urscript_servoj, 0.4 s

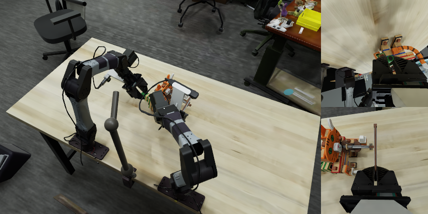R joints 49 70 52 -41 40 47, 284 -106 156, 74 -13 -66, -16 -99 1, 8. L joints -4 96 74 -57 31 -83, 336 129 107, 13 -52 -84, 96 -16 25, 18. Camera -382 -345 1064, 56 29 -78, 47 -88 0
servoj([0.8568, 1.2214, 0.9101, -0.7208, 0.7042, 0.8158]) # right
rq_move(234) # right
servoj([-0.0669, 1.6732, 1.2841, -0.9869, 0.5408, -1.4492]) # left
rq_move(206) # left

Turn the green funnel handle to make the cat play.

rq_move(255) # right
servoj([-0.0703, 1.7346, 1.3149, -0.9477, 0.5394, -1.4542]) # left
rq_move(220) # left
